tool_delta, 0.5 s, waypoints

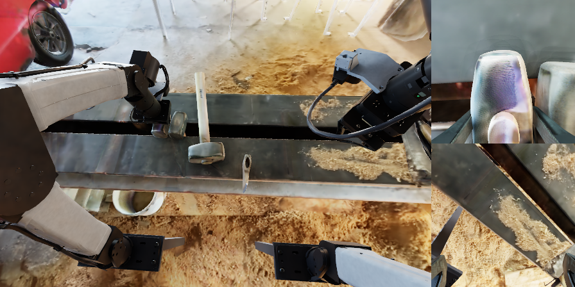R 263 290 194, 4 97 22, 74 -18 65, 98. L -195 503 343, 1 97 23, 100 1 -9, 45. Camera 549, -2 89 45, 100 2 0

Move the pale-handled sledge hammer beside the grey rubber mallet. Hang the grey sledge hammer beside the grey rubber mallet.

R483511495495504511501 L488501508499494500459
